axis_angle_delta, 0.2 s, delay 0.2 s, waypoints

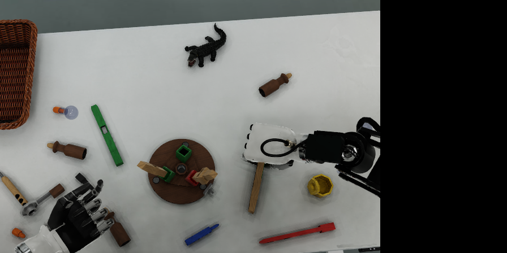R 367 -168 14, -36 14 -92, 36 93 0, 13, tips -66 120 166, -74 160 184, -68 118 134, -87 121 123, -107 124 112. L 305 164 192, 69 -48 54, 33 -45 -83, 28, tips 29 115 189, 31 179 200, 38 127 148, 59 132 142, 80 135 135. Camera 102 10 931, 37 -3 -93, -9 -100 0

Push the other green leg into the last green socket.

right position: 4.7 2.7 7.6; rotation: 0.66 -0.67 0.34 0.8; gripper: 0.0; thumb: 0.0 -0.1 0.0; index: 0.0 0.0 0.0
left position: -0.6 -3.7 0.4; rotation: -0.61 0.78 0.15 31.0; gripper: 3.3; thumb: 0.0 0.1 0.0; index: 0.0 -0.1 0.0
